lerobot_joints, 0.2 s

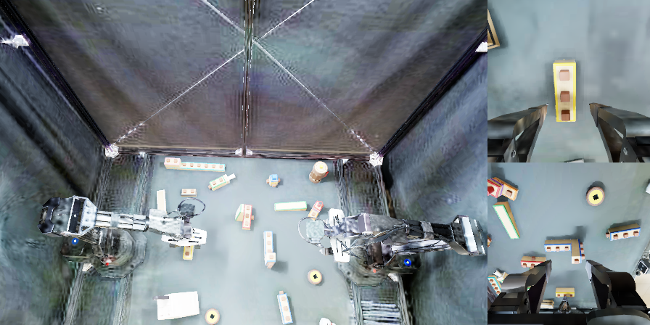R joints -2 -40 29 0 82 -1, 0 -255 266, 0 31 -95, -100 0 0, 46. L joints 5 -8 40 0 56 -85, 17 197 71, 0 -1 -100, -3 -100 1, 51. Camera -220 6 1246, 44 0 -90, 3 -100 2
{"right_j1.pos": -1.6, "right_j2.pos": -39.9, "right_j3.pos": 28.6, "right_j4.pos": 0.5, "right_j5.pos": 82.0, "right_j6.pos": -0.8, "right_grip.pos": 76, "left_j1.pos": 5.0, "left_j2.pos": -7.5, "left_j3.pos": 40.1, "left_j4.pos": 0.2, "left_j5.pos": 56.3, "left_j6.pos": -84.6, "left_grip.pos": 84}

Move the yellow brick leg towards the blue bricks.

{"right_j1.pos": -1.1, "right_j2.pos": -38.9, "right_j3.pos": 28.4, "right_j4.pos": 0.4, "right_j5.pos": 82.0, "right_j6.pos": -0.2, "right_grip.pos": 77, "left_j1.pos": 5.4, "left_j2.pos": -7.8, "left_j3.pos": 41.2, "left_j4.pos": 0.3, "left_j5.pos": 56.6, "left_j6.pos": -84.7, "left_grip.pos": 85}
